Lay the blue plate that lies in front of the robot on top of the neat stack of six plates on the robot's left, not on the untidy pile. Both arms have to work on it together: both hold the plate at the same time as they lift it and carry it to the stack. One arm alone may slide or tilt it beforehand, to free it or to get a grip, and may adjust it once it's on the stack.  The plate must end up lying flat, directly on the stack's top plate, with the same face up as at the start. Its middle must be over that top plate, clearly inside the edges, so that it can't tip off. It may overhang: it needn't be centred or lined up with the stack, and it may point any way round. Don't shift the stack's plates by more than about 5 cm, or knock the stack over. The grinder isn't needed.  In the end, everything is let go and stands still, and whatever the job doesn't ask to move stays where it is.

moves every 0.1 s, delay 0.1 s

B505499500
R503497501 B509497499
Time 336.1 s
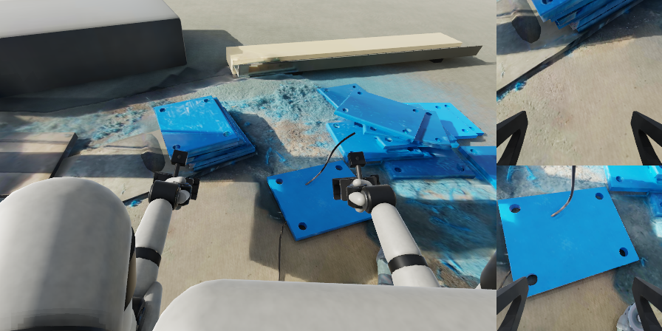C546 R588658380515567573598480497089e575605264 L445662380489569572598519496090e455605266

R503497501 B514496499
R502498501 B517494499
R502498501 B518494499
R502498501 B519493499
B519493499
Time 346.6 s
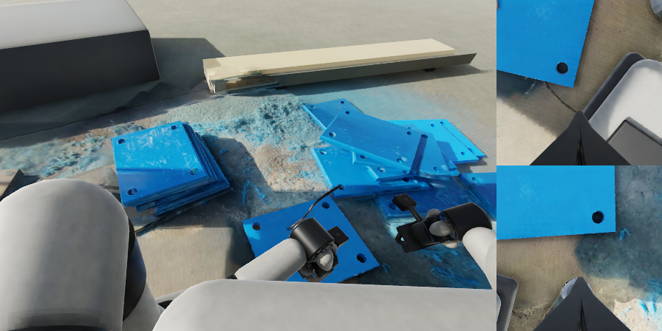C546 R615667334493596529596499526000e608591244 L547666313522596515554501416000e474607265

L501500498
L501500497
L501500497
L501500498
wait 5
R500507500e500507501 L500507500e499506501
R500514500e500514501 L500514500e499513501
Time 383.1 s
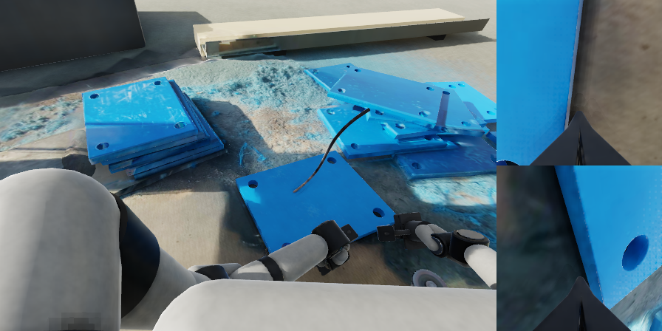C546 R626681355492585553489447584000e610586264 L561680328519596522551510414000e493600276

R501502499 L501502498
hold
hold
R497501496 L499501495 B504498501
R496501491 L497501491 B509496500
R495502487 L495502489 B513495500
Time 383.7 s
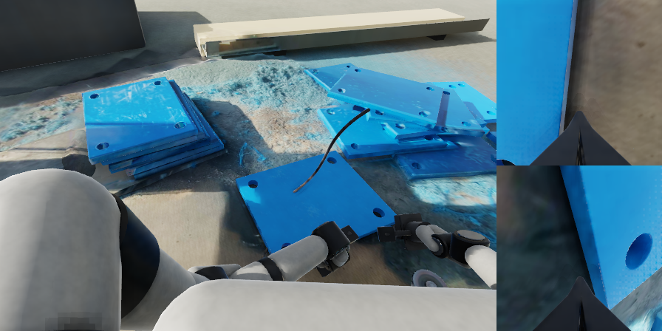C546 R626681355492585553489447584000e610586264 L561680326519596521550509414000e493601275

R498504484 L494501490 B516494500
R497503486 L494501491 B517493500
R496502488 L495501490 B517493500
R495502488 L494501490 B517493500
R495502487 L494501489 B517493500
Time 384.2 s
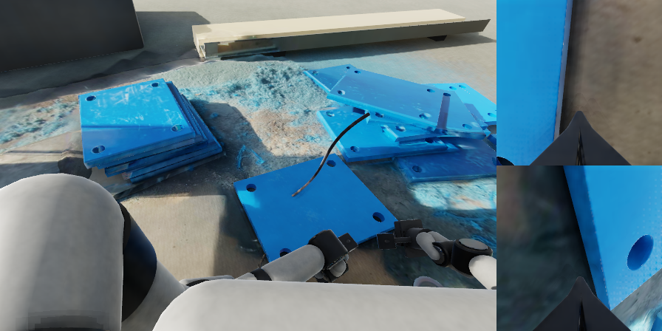C546 R623681342494585553491447584000e610586250 L557681315520596520548509413000e486604267

R498503491 L496501494 B513494500
R500503495 L498502499 B508496500
L500500502
L500499502
L499500502
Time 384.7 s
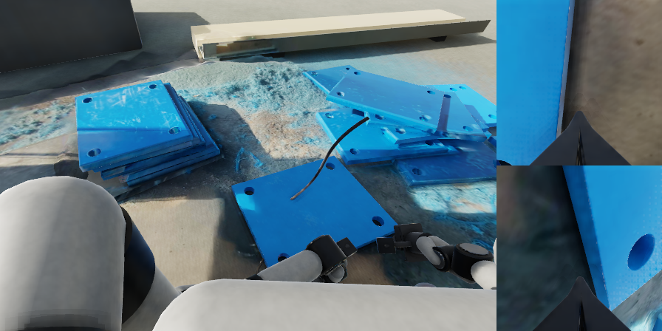C546 R618683342494585552492448585000e606586251 L552682317520596520547509412000e479606270

L500500502
hold
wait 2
R498505505497499499500 L499501503
R496509509494498498500 L499502504
R496508511495498499500 L498504505
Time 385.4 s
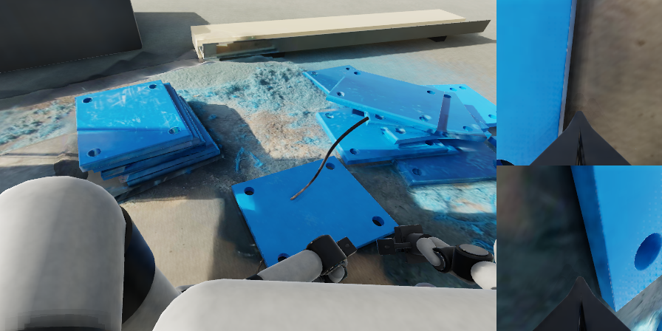C546 R619684341495587549492450586000e606586251 L552682317519596521548509412000e479606270

R493503513 L497506506
R497503507 L497506507
R497504503 L498504506
R495502504 L498502507
R494500506 L497500509
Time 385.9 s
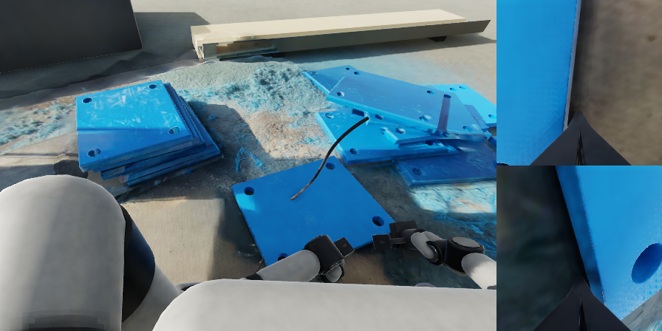C546 R617686345494588548491452587000e603588256 L550684318519596521547510412000e479605271

R496499507 L497500509
R496499507 L497500508
R495498507 L496500508
R494498507 L496500508
R494497508 L494500510
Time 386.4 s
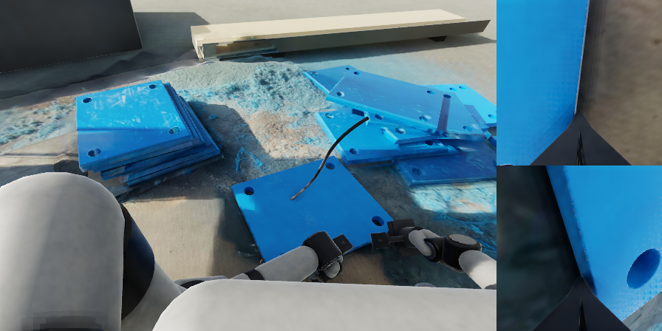C546 R617686346494588546491453588000e603588257 L550683319519596520547508412000e479605272

R492496510 L493500512
R492496510 L493500511
R493496510 L493500511
R493496509 L494500511
R493496509 L494500511
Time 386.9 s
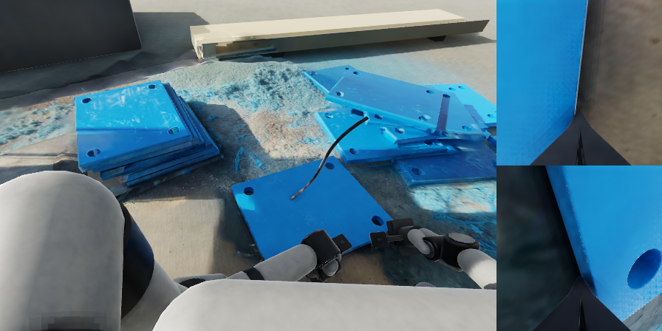C546 R616686346495589545491454588000e603588257 L550683319520596518547507412000e478604273

R493496509 L494500511
R493496509 L494500511
R494497509 L494500510
R494497509 L494500510
R494496509 L494500510
R495496508 L495500510
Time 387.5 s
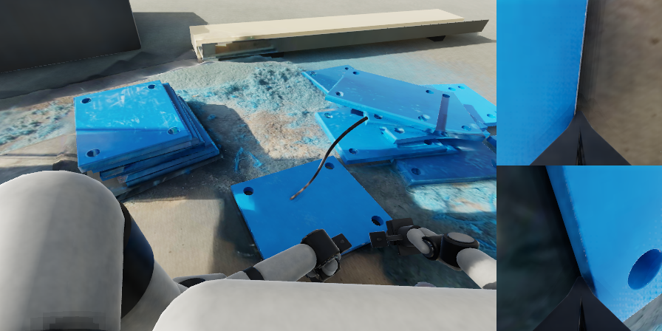C546 R616686346495589545490455589000e603588258 L550683320520596518547506412000e478604273

R494496508 L495500510
R494496508 L494500510
R494496508 L495500510
R494496508 L494500510
R494496508 L494500510
R494496508 L494500510
R494496509 L494500511
R493495510 L493499512
R493495510 L493499512
R492494511 L492499513503498501500
R491493512503499501500 L492498514503498501500
R491493512503499501500 L492498515503498501500
